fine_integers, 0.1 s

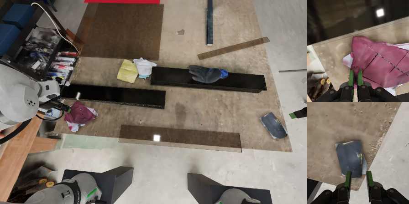R 382 -562 121, 0 0 -100, 36 -93 0, 31. L 352 484 43, -1 -1 -100, -26 -97 1, 9. Camera 188 0 675, 35 7 -93, 8 -100 -4
38199,-56181,12093,30863,5755,-40,3071,35207,48372,4266,31066,-4072,-74,895

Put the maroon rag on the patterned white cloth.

38190,-56183,12094,30860,5769,-49,3041,35311,48893,3804,31084,-4099,-54,25
